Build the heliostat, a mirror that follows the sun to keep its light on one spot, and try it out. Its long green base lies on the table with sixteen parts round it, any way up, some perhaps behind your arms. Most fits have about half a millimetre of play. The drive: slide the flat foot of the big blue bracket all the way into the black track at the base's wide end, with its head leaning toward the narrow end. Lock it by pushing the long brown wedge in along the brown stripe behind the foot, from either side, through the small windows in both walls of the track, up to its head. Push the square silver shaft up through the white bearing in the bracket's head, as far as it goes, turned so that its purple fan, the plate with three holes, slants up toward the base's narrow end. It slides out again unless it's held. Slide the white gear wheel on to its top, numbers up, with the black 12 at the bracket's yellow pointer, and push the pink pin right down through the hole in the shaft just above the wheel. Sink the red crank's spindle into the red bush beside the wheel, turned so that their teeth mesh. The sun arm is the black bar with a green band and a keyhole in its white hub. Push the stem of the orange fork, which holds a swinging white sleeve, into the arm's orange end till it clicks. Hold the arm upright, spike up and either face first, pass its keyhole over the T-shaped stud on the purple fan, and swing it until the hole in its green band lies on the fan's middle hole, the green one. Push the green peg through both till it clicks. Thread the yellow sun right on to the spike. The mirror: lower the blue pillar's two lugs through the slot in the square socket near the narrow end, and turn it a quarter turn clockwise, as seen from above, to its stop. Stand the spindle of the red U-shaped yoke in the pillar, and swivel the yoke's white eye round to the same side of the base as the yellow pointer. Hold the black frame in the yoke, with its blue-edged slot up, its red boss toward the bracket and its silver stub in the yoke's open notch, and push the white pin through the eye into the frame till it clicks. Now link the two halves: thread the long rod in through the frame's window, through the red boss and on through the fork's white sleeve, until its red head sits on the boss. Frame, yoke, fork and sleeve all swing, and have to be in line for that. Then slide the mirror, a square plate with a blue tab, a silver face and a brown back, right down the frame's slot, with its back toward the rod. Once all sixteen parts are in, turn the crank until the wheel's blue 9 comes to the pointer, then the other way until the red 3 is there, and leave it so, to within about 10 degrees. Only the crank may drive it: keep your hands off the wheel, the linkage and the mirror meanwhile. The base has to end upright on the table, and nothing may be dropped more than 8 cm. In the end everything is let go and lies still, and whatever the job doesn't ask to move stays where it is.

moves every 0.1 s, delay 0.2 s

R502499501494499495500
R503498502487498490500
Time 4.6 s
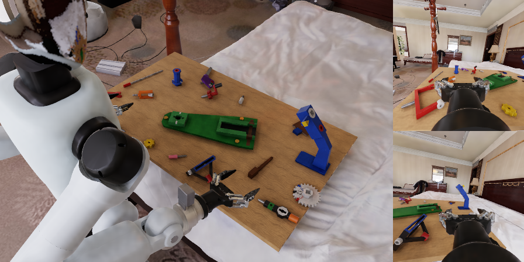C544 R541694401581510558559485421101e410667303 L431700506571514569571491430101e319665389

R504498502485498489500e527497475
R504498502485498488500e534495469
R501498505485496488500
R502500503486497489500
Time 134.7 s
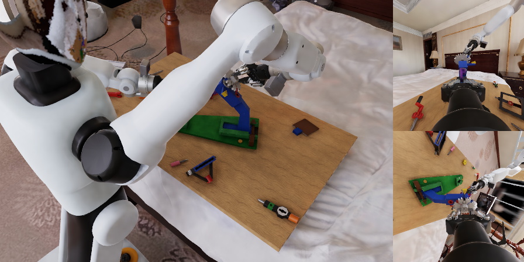C544 R532661484447558562432427510030e523565382 L510679490598502481481500402008e350650504

hold
hold
hold
R498502501
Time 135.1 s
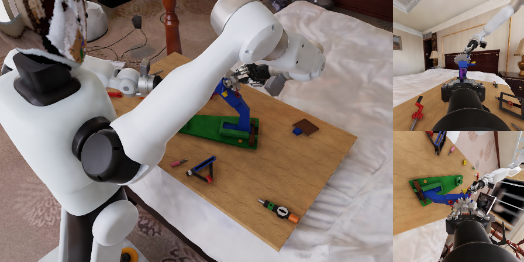C544 R532661484447558562432427510030e523565382 L510679490598502481481500402008e350650504

R496504501
R495506500
R500500500
R500500500
hold
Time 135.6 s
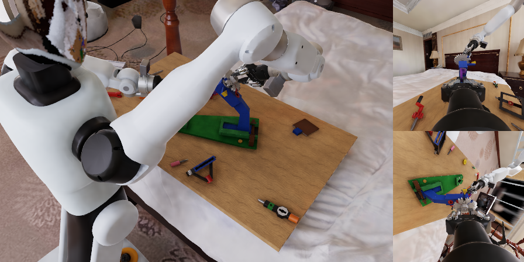C544 R532662484447557563432427510030e523565382 L510679490598502481481500402008e350650504

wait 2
R498503500
R496505501
R494506501
R500500500
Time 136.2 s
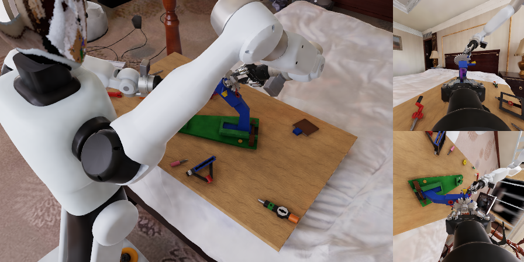C544 R531662484447557563432427510030e523565382 L510679490598502481481500402008e350650504

R500500500500500500490
hold
hold
hold
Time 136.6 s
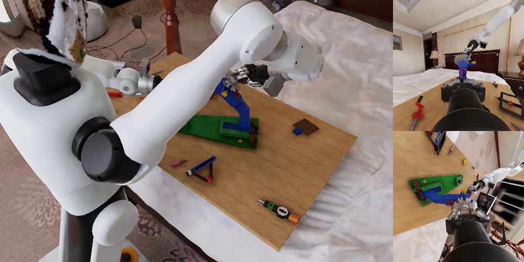C544 R531662484447557563432427510030e523565382 L510679490598502481481500402008e350650504

hold
R498502501
R496504501
R494506501
R500500500
R500500500 L500500498
hold
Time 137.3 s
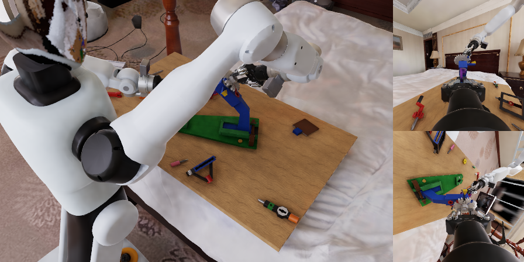C544 R531662485448557563432427510030e523565382 L510679490598502481481500402008e350650504

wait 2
R498502501
R496504501
R495505501
R500500500
